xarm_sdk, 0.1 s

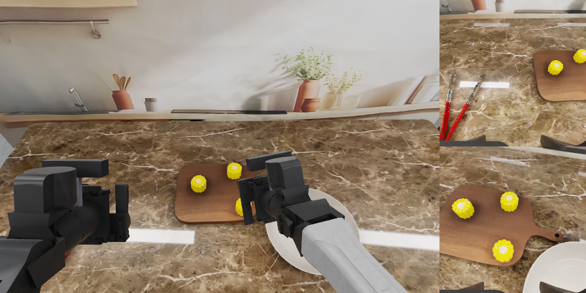R 420 -111 124, 68 18 -71, 25 -97 -1, 74. L 335 214 215, 74 -1 -68, -1 -100 1, 73. Camera 91 -7 706, 68 0 -73, 1 -100 0
right.set_servo_cartesian([419.8, -111.2, 124.2, -179.4, -44.8, 14.3])
right.set_gripper_position(846)
left.set_servo_cartesian([335.2, 214.1, 214.6, 179.2, -47.5, 0.1])
left.set_gripper_position(843)

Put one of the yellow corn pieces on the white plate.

right.set_servo_cartesian([438.2, -90.3, 100.3, -179.6, -45.3, 16.4])
